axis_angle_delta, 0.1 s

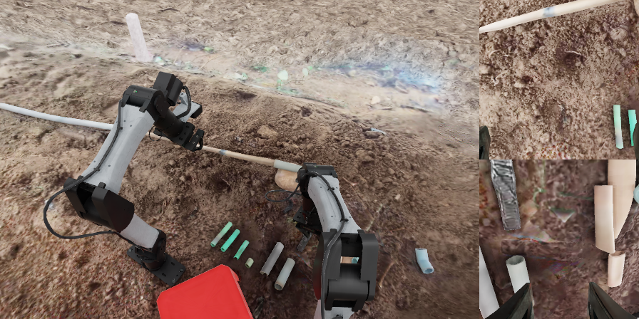R 290 -138 490, -5 -26 -96, -5 -96 27, 40. L 278 313 670, 45 1 -89, 2 -100 -1, 98. Camera -143 -142 1254, 56 35 -75, 53 -85 0

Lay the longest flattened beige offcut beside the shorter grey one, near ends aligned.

right position: 2.3 -2.7 0.9; rotation: -0.90 -0.14 0.42 4.0; gripper: 4.1
left position: 0.0 0.0 0.0; rotation: -0.71 -0.65 -0.28 0.1; gripper: 9.8
